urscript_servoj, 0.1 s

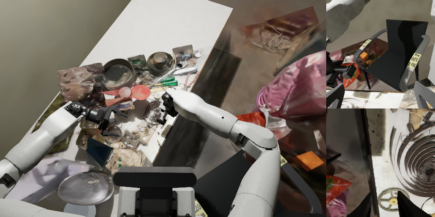R joints -62 -29 82 84 26 5 82, 596 -36 91, 1 -1 -100, 51 86 0, 32. L joints 45 70 -64 -103 56 -19 71, 448 182 283, -27 -94 -22, -94 31 -17, 89. Camera 54 -28 1281, 43 2 -90, 2 -100 -2
servoj([-1.0808, -0.5134, 1.4318, 1.4665, 0.4492, 0.0794, 1.4228]) # right
rq_move(164) # right
servoj([0.7849, 1.2139, -1.1134, -1.7906, 0.9811, -0.3241, 1.2425]) # left
rq_move(3) # left

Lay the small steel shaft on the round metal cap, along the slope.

servoj([-1.0868, -0.5351, 1.4623, 1.5544, 0.4837, 0.1761, 1.4093]) # right
rq_move(165) # right
rq_move(1) # left
